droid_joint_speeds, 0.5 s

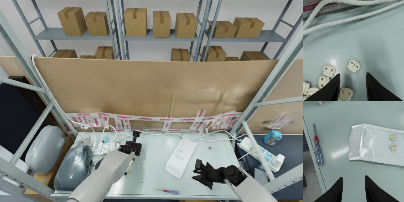R joints 6 -37 25 93 1 -18 44, 442 -173 112, 27 61 -75, 91 -41 0, 30. L joints 19 22 -42 -62 36 27 -6, 645 152 37, 59 -19 -78, -31 -95 0, 34. Torso joints -62. Base. Camera 161 62 944, 71 -1 -71, 0 -100 1

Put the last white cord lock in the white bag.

[0.00, 0.00, 0.00, 0.00, 0.00, 0.00, 0.00, 0.66, 0.08, -0.07, -0.03, 0.18, -0.03, -0.06, 0.04, 0.60, 0.000, 0.000, 0.000, 0.000]
